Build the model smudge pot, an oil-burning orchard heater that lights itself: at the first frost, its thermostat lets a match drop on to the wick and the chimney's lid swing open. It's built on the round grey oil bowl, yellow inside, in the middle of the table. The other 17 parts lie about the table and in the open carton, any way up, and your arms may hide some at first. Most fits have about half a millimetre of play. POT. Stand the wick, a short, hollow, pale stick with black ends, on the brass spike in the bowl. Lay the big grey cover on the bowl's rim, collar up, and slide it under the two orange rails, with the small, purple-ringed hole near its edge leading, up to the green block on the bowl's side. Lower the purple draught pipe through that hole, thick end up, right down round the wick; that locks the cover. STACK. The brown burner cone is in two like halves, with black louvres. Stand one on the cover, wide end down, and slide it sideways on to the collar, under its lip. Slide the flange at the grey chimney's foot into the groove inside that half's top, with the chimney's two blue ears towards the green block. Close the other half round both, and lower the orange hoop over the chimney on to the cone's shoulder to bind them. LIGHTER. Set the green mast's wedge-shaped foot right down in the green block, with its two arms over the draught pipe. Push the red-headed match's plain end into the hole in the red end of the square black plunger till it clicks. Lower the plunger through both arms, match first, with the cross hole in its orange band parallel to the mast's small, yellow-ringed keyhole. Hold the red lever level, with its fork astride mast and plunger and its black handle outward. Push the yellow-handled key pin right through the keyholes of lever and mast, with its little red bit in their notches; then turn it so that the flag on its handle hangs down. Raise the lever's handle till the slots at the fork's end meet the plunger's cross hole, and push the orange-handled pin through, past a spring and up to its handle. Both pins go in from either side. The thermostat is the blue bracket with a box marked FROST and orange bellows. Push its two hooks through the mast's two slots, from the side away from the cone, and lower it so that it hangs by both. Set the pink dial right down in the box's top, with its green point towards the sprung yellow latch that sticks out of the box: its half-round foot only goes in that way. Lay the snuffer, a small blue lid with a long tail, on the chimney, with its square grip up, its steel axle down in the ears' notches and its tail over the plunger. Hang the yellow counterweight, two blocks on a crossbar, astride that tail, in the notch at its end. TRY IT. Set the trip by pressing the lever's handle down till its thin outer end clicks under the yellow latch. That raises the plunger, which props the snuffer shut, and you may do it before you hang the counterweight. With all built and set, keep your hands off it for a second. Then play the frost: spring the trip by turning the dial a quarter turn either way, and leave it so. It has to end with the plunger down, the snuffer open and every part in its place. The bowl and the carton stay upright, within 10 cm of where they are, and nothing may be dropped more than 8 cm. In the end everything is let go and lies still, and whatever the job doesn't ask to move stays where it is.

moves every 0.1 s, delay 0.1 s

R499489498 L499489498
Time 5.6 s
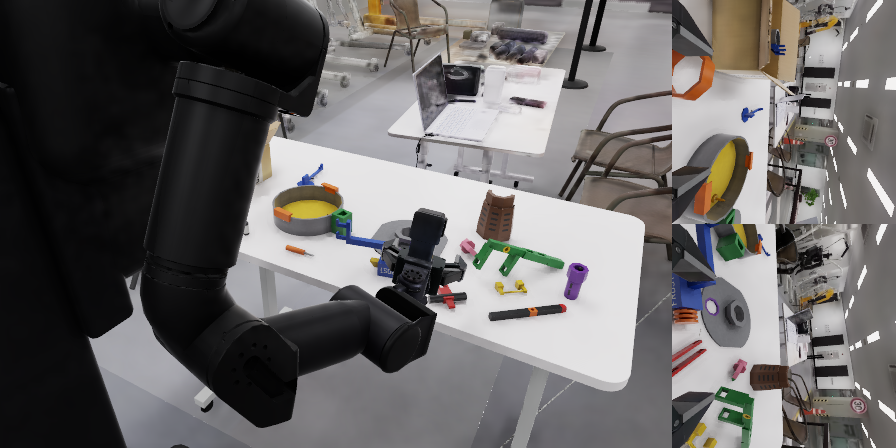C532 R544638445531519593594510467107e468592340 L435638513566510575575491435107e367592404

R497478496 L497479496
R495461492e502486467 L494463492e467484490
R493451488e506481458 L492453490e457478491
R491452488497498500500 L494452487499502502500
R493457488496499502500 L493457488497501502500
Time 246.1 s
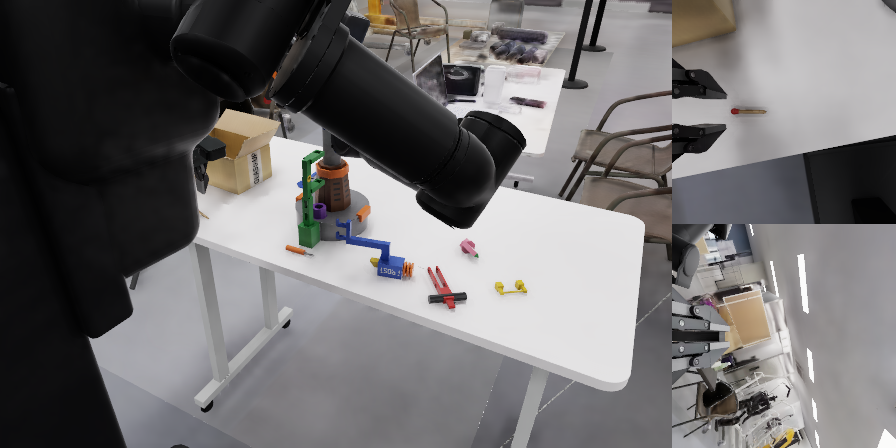C532 R483557507462473589582535546012e537571381 L414649521496600503430500428029e354543495

R517505516492512507490
R510502510496508505490
R508501508497506504490e493508502
R509503509496507504490
R510502509496507504490
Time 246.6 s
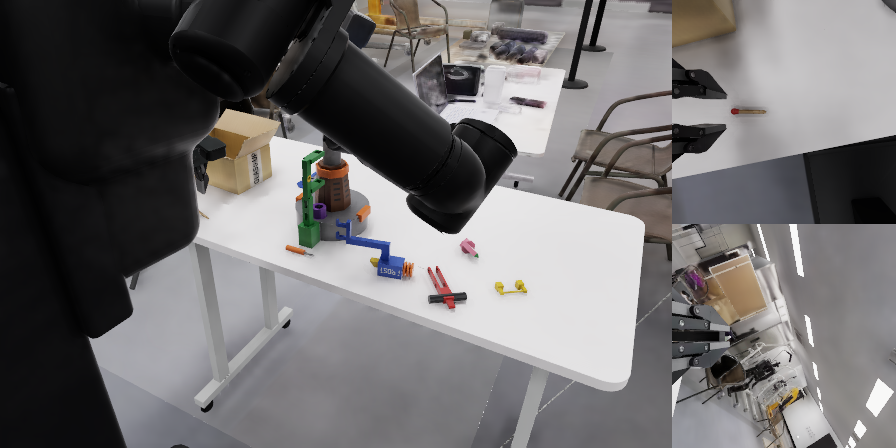C532 R489558512477479595584544530012e535573382 L414649521496600503430500428029e354543495

R507502507497505504490
R506502506498504503490
R504502505498504503490
R504502505498504503490
R504501505498504502490
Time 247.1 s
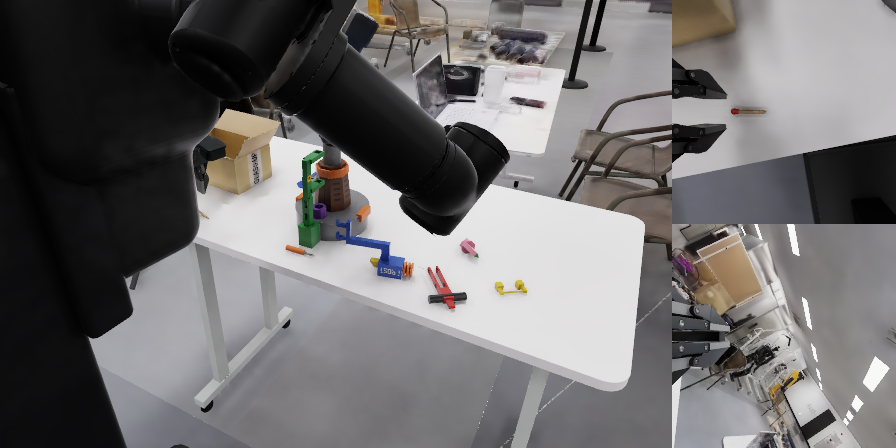C532 R492560515486483597584550521012e534574384 L414649521496600503430500428029e354543495

R505501505498504502490
R503500503
hold
hold
hold
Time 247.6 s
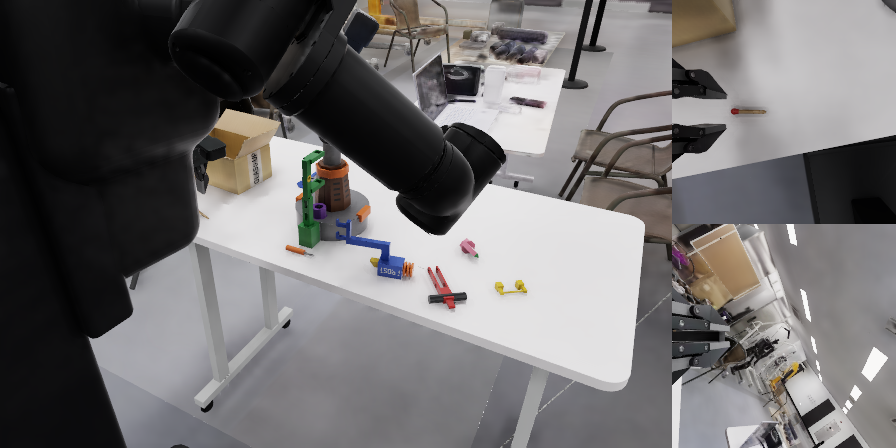C532 R494560516489484598584551517012e533574384 L414649521496600503430500428029e355543495

hold
L499507501
L499513501499501499500
L498519500
L497522500
L498520499
L498517499
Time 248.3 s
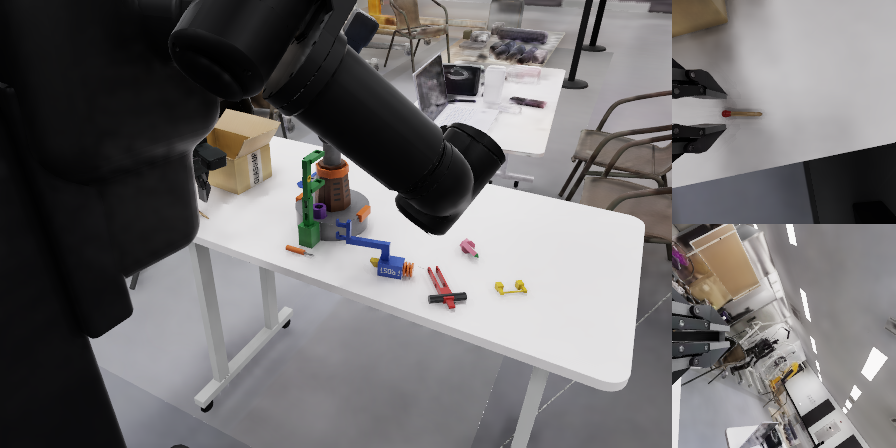C532 R494560516489484598584552517012e533575385 L415658522497600503430500429029e357546495

L498512499
L497509498
L498506499
L499504499
L499502499500500501472
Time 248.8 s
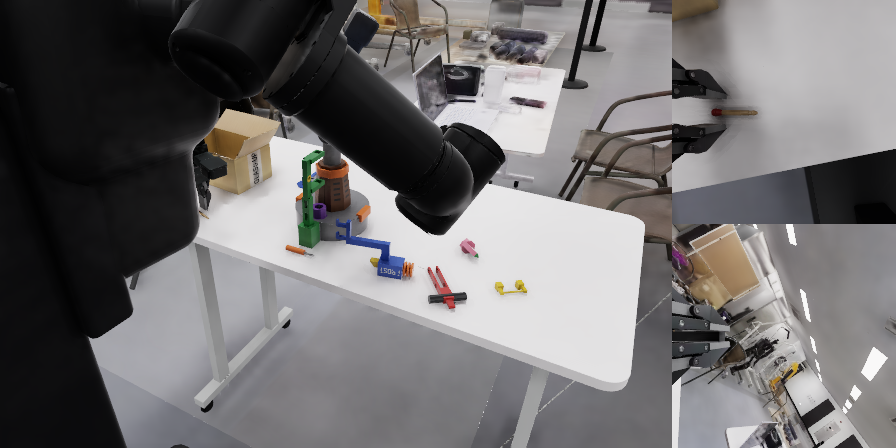C532 R494560516489484598584552517012e533575385 L414662522497600503430500429029e359548495

L499501499500500500472
L499501499500500500483
L498500499500500500492
L498500499500500501492
L499501500500500501492
